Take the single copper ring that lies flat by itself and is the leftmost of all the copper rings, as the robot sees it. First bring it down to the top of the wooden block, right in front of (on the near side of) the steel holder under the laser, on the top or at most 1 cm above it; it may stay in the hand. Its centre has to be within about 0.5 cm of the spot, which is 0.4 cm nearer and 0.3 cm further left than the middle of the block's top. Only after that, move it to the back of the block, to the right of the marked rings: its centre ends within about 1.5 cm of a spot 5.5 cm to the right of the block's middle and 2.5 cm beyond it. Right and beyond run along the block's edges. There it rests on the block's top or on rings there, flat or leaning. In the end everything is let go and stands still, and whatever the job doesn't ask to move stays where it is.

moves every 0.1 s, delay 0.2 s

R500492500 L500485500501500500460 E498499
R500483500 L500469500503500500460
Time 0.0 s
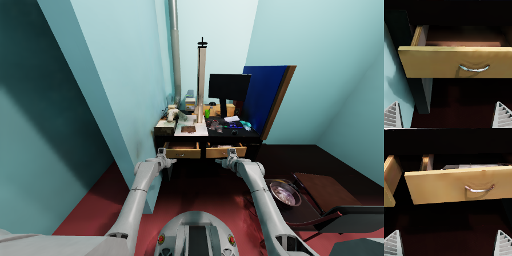C529 R566667407501566575600501498118e554606262 L454667409502565576600499498118e440606263 E500530

R500474500 L500454499504500500462
R500470501 L500449498504499500488
R500469501 L499445499505499501500
R500468501 L499445499505499501500
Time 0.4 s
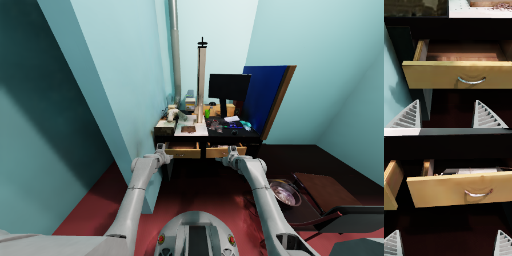C529 R566661407501567575600501498118e554606262 L454654409502562579600499498065e440606262 E500530

R500472501 L499451499504500501500
R500475502 L499456500504500500500
R500485501 L499474501
R500493501 L499490501
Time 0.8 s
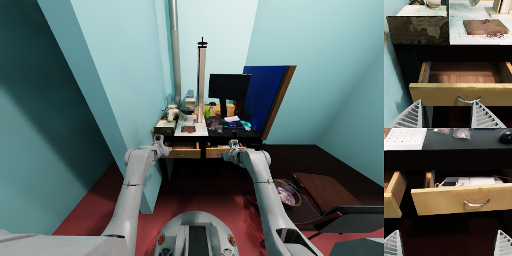C529 R566650407500567575600501498118e554605265 L454634408501557582600500498063e440606263 E500530

L499498501
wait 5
B505499500
B510497500
B514496500
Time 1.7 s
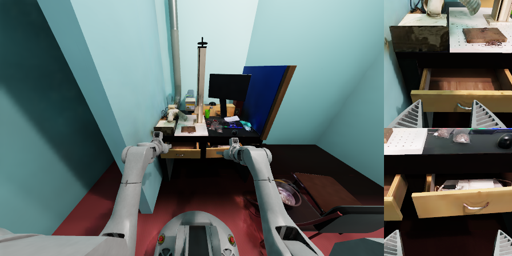C529 R566647407501566575600501498118e554605267 L454629408502556583600500498063e440606265 E500530

B518495500
B520494500
B521493500
B522493500
B522493500
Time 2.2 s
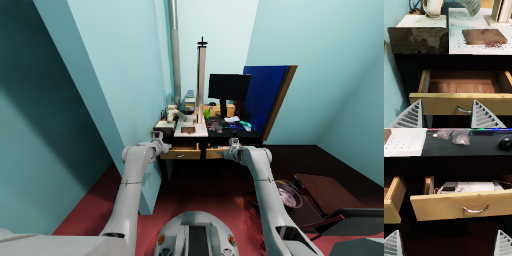C530 R568644407500566575600501499118e556602266 L455626408501556583600500499063e443603264 E500530

B522493500
B522493500
B522493500
B522493500
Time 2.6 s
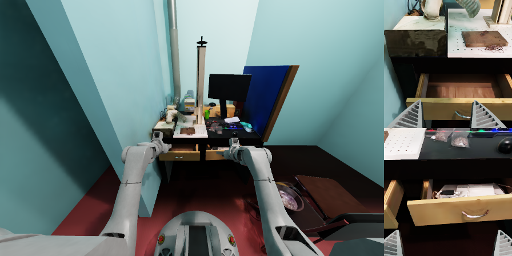C530 R561644406501566575600501498118e548602265 L449626407502556583600500498063e435603263 E500530

B522493500
B521493500
B521493500
B521493500
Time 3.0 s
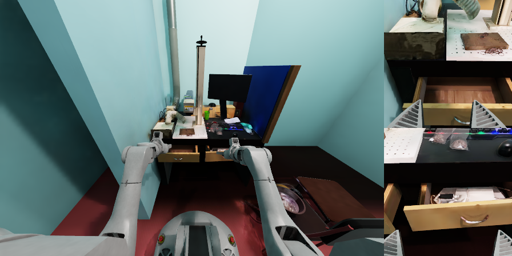C529 R566642408501566575600501498118e553600267 L453624410502556583600500498063e440601265 E500530

B522493500
B522492500
B522492500
B522492500
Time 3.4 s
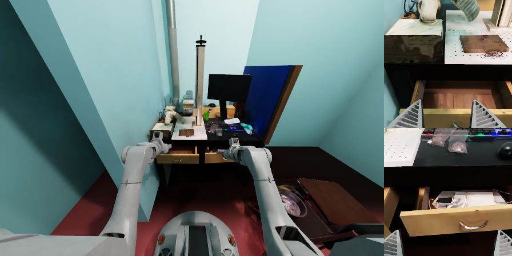C529 R566643410500566575600501499118e555601268 L453625409500556583600500500063e442602265 E500530

B522493500
B522493500
B522493500
B521493500
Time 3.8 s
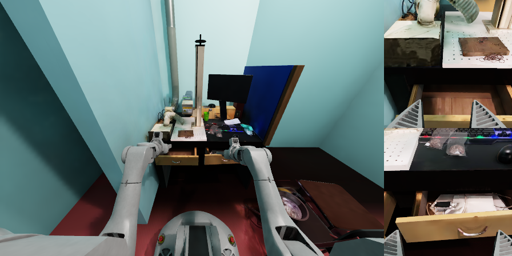C529 R564644408500566575600501499118e553601266 L451626407501556583600500500063e439603263 E500530

B521493500
B521493500
B522493500
B522493500
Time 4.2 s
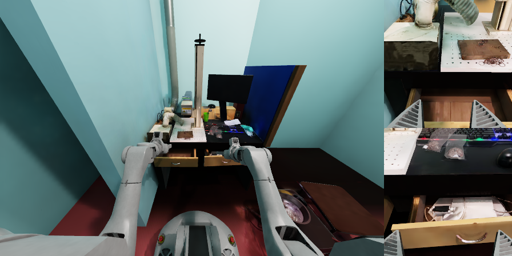C529 R564647409499566575600501500118e554605267 L451629407500556583600500500063e441606263 E500530

B522493500
B522493500
B522493500
B522493500
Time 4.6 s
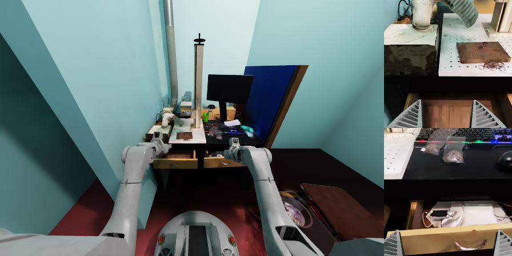C529 R566643408500566575600501499118e556600267 L454625408500556583600500500063e442602263 E500530

B522493500
B522493500
B521493500
B521493500
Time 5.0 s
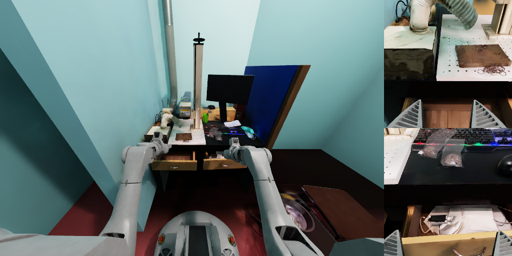C530 R564647408500566575600501499118e553605267 L452630408501556583600500499063e439606264 E500530

B521493500
B521493500
B522492500
B522492500
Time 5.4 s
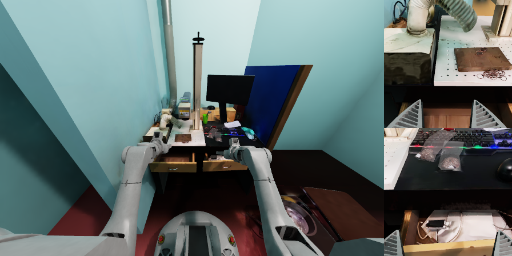C529 R564643407500566575600501498118e552601266 L451626408501556583600500499063e438602264 E500530

B522492500
B522493500
B522493500
B522493500
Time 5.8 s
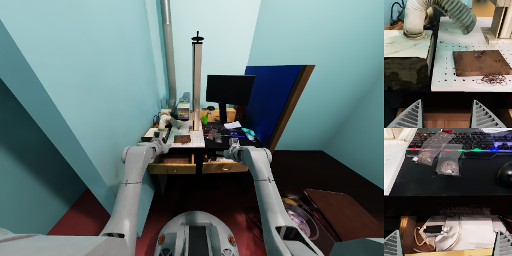C529 R564644407501566575600501498118e551602266 L451627408502556583600500498063e437603264 E500530

B522493500
B522493500
B522493500
B522493500
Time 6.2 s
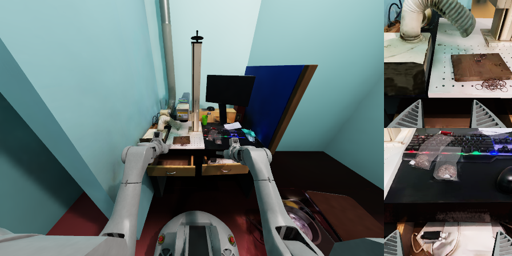C530 R563646406501566575600501498118e551604265 L451628407501556583600500499063e437605263 E500530

B521493500
B521493500
B521493500
B522493500
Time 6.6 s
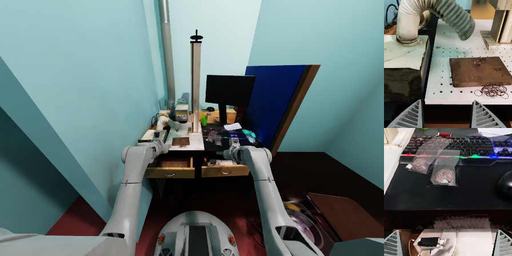C529 R565644407499566575600501499118e554601266 L452626406500556583600500500063e441603262 E500530

B522493500
B522493500
B522493500
B522493500
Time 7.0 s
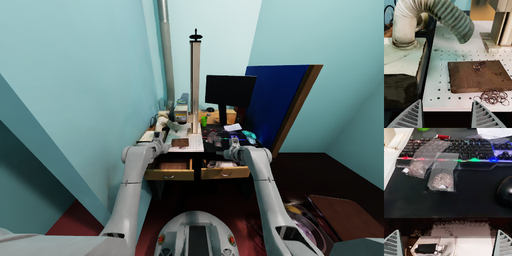C529 R566641404500566575600501499118e555599263 L454624405501556583600500499063e441600260 E500530

B522493500
B522493500
B517494500
B512495500
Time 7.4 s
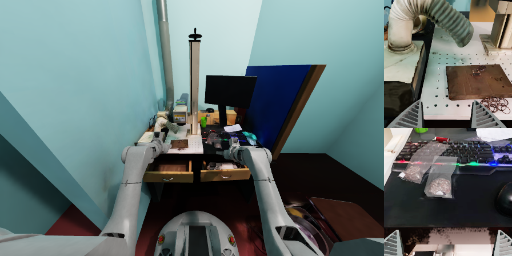C530 R565646408500566575600501499118e554604267 L453628409501556583600500499063e440605264 E500530

B507497500
hold
hold
hold
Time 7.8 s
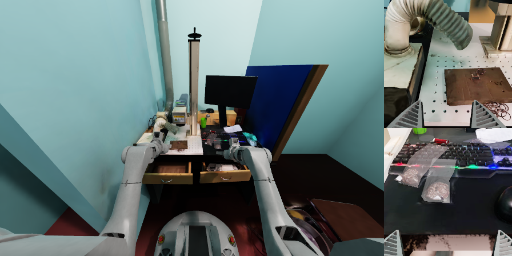C530 R563645407501566575600501498118e550603266 L451628408502556583600500498063e437605264 E500530

hold
L507506499501501501460
L513513498501502501460
L517522497501504500477
L515524497501504500500
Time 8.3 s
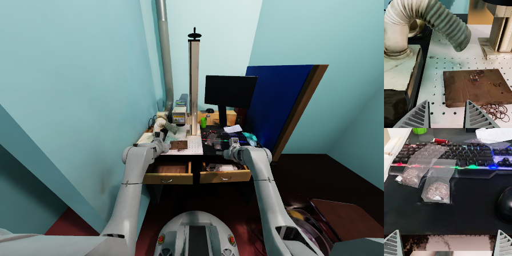C530 R563645407501566575600501498118e550603266 L453628409503555584600500497032e437605263 E500530

L516523496500504500500
L511515496
L508513497
L509513498501501500500
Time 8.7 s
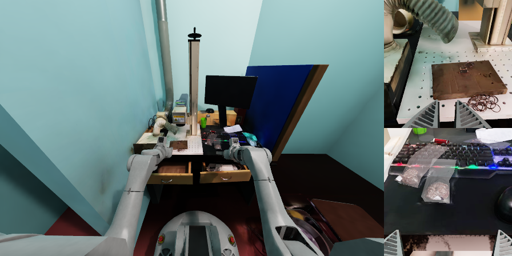C530 R563645407501566575600501498118e550603266 L458635408506554584600501492020e436606259 E500530

L508514498
L505513498500501500500
L504511498
L504509498
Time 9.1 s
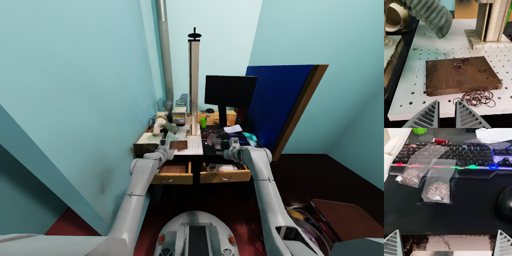C530 R563645407501566575600501498118e550603266 L460639408507553585600501491020e436606257 E500530

L504509498
L504508499
L504508499500501500500
L503507499
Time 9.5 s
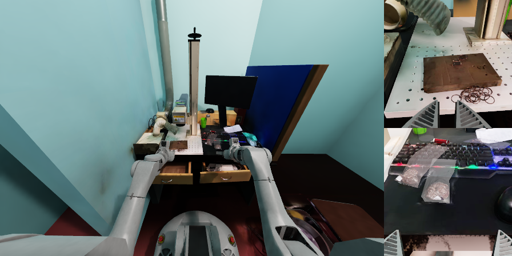C530 R563645407501566575600501498118e550603266 L461641408508552585600501491020e436606257 E500530

L502506498
L503504498
L502504498
L502503498
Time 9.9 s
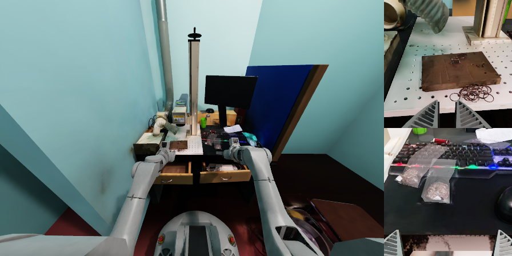C530 R563645407501566575600501498118e550603266 L462642408508552585600501490020e436606256 E500530

L502503499
L502503499
L501503499
hold
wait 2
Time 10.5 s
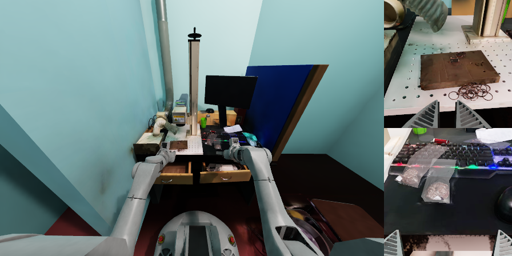C530 R563645407501566575600501498118e550603266 L462643407508552585599501490020e436606256 E500530

hold
L503503510501498500480
L505505520502496500480
L506505525502494499495
L505504524502494499500
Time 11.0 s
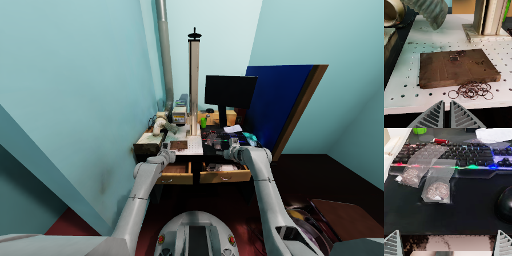C530 R563645407501566575600501498118e550603266 L463645409507552585600501491003e438606257 E500530

L505502519502496500500
L503503515
L502504513
L501503511
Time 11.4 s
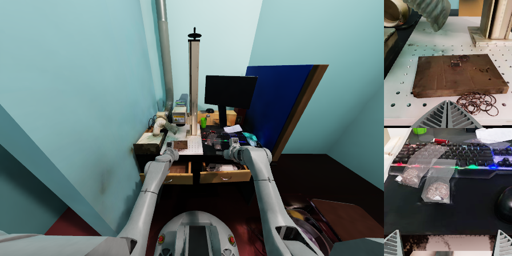C530 R563645407501566575600501498118e550603266 L465648417502550586600500498000e443606262 E500530

L500500508
L499500506
L499501505
L499500504
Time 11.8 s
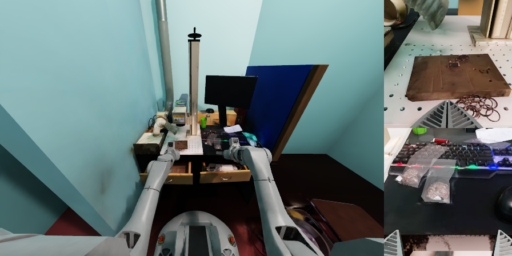C530 R563645407501566575600501498118e550603266 L466650420502550586600500498000e444605265 E500530

L498500503
L498502502
L498504502
L498505501
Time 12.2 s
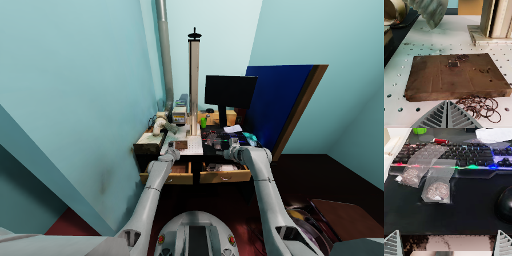C530 R563645407501566575600501498118e550603266 L466650421502550587600500498000e444605266 E500530

L498505500e494499501
L498505499e494499501
L497504499
L498504498
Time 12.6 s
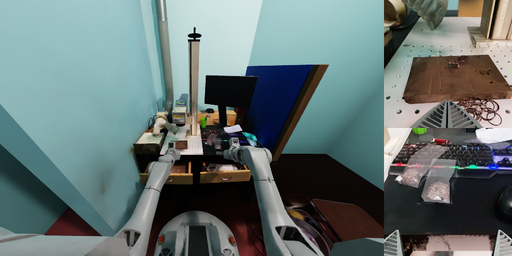C530 R563645407501566575600501498118e550603266 L466651421502549587600500498000e443605266 E500530

L498504498
L498504498
L499504498
L499504498
L498504498
L499504498
L499504498
L499504499
L499504499
L499504498
L497503498
L495502498
L492502498
L491503498
L491503498
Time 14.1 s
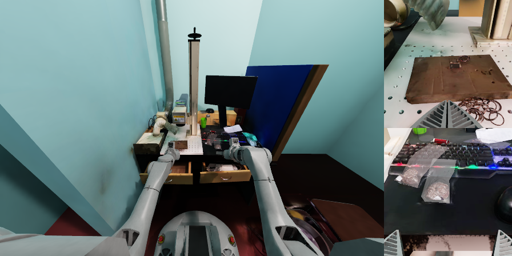C530 R563645407501566575600501498118e550603266 L465651421501549587600501498000e442605266 E500530

L491503497
L493500497
L497498498
L501494496500500499521
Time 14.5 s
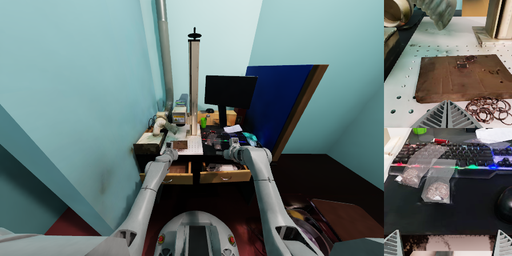C530 R563645407501566575600501498118e550603266 L462651421501549587600501498000e440605266 E500530

L503489494500500499521
L503491496500500499517
L502495499
L501498500
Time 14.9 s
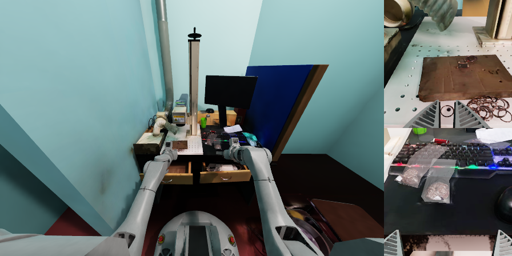C530 R563645407501566575600501498118e550603266 L462649419501550587600501498018e440605264 E500530

L501498500
hold
hold
hold
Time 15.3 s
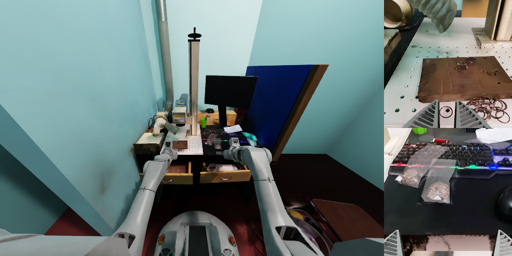C530 R563645407501566575600501498118e550603266 L462648419501550587600500498020e440605264 E500530

L499502504
L499504506
L498503508
L498501507
L499501505
L500503503
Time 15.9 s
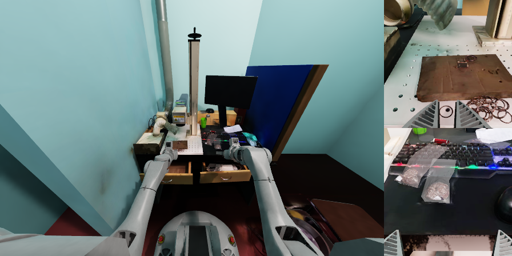C530 R563645407501566575600501498118e550603266 L462650420501550586600500498020e440605265 E500530

L500504503
L500504502
L500503501
L499503500
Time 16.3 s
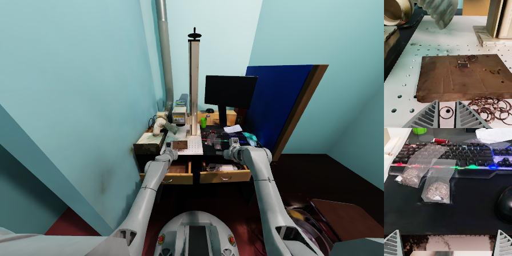C530 R563645407501566575600501498118e550603266 L462651421501550587600500498020e440605266 E500530

L499503500
L500503500
L500503500
L499503500
L499503500
L500503500
L500503500
L499503500
L499503500
L500503500
L500503500
L500503500499500500495
L499503500499500500495
L499503500500500500492
L499503499500500501494
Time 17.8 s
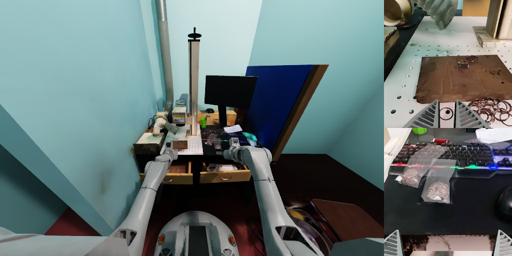C530 R563645407501566575600501498118e550603266 L462651422501549587600500498017e440605266 E500530

L499502499500500501495
L499502499499500500495
L499502499499500500495
L499502499500500501495
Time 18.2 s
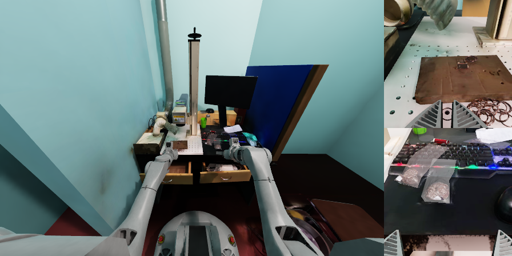C530 R563645407501566575600501498118e550603266 L462651422502549587600500498012e440604266 E500530

L499502499500500501506
L499502499
L499502499
L499502499
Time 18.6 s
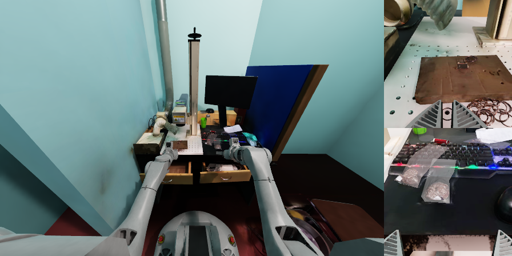C530 R563645407501566575600501498118e550603266 L462651422502549587600500498012e440604266 E500530

L499502499
L499501499
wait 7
L499497499
L499492498
L500485500
L502477502
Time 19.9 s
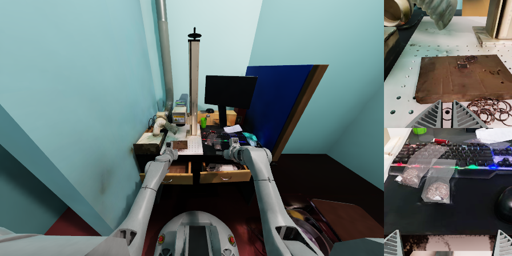C530 R563645407501566575600501498118e550603266 L462651421501550587600501498012e440604266 E500530

L507473514
L512472526
L513480532
L511488529
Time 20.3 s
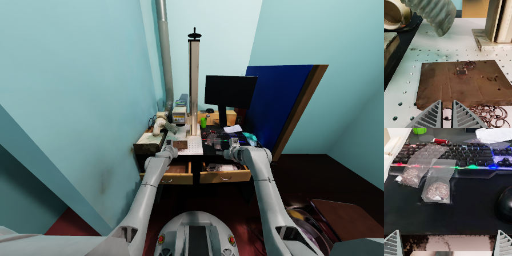C530 R563645407501566575600501498118e550603266 L463646423501551586600501498012e441604269 E500530

L510491525
L507490517
L505493514
L504497514
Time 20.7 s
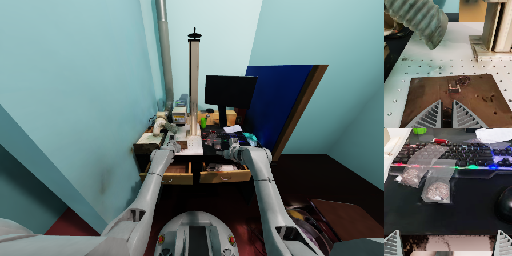C530 R563645407501566575600501498118e550603266 L467644431501551586600501498012e444601278 E500530

L504497513
L503496512
L502495510
L502495509
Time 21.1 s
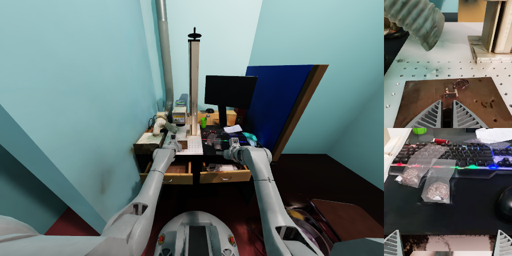C530 R563645407501566575600501498118e550603266 L468646435501551586600501498012e444599281 E500530

L503494509
L503495509
L502496508e496496508
L502496506e495496506
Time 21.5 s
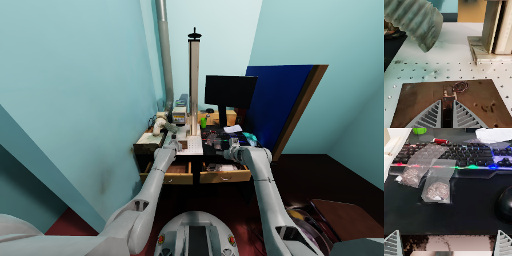C530 R563645407501566575600501498118e550603266 L469646437501550586600501498012e444598283 E500530

L501496504
L501496503
L501496503
L502496503
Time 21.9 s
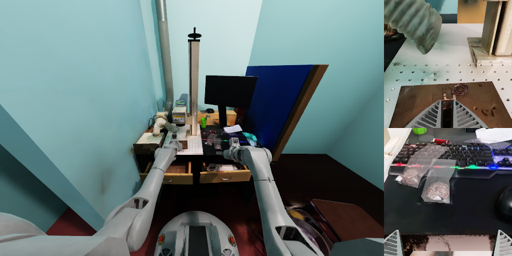C530 R563645407501566575600501498118e550603266 L469646438501550587600501498012e443597284 E500530

L502496502
L501497502
L501497501
L501497501
hold
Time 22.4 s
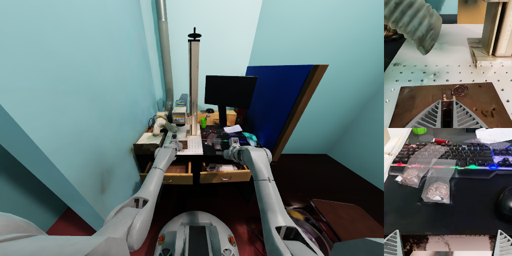C530 R563645407501566575600501498118e550603266 L469646439501550587600501498012e443597284 E500530

hold
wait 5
L507497500
L514494500
L522493504
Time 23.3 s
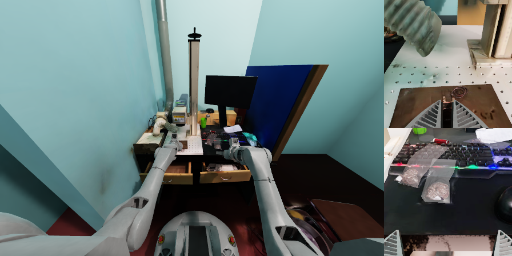C530 R563645407501566575600501498118e550603266 L470645439501549587600501498012e444597285 E500530

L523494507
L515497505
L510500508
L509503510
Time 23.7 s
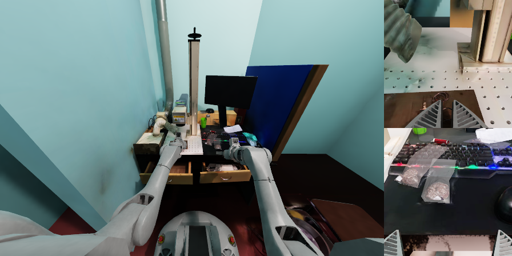C530 R563645407501566575600501498118e550603266 L478643440502550587600500498011e447596287 E500530

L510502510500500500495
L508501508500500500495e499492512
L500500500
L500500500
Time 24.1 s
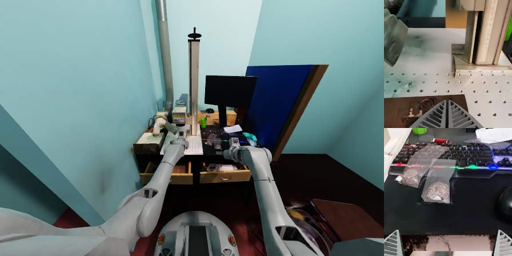C530 R563645407501566575600501498118e550603266 L482644443502550587600500498000e449594291 E500530

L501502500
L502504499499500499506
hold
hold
